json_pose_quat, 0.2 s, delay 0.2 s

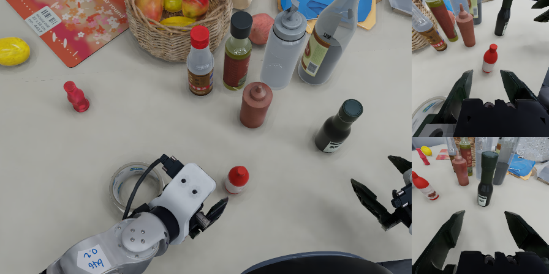R 245 -221 81, 83 35 -43, 39 -92 0, 69. L 250 29 84, 51 -64 -57, -78 -62 -1, 47. Camera 99 58 668, 37 -4 -93, -12 -99 0
{"right": {"position": [0.245, -0.221, 0.081], "rotation": [0.106, -0.830, -0.167, -0.522], "gripper": 0.069}, "left": {"position": [0.250, 0.029, 0.084], "rotation": [0.197, 0.798, -0.389, 0.417], "gripper": 0.047}}

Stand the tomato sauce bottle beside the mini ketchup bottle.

{"right": {"gripper": 0.070}, "left": {"position": [0.242, 0.025, 0.078], "rotation": [0.202, 0.802, -0.390, 0.404]}}
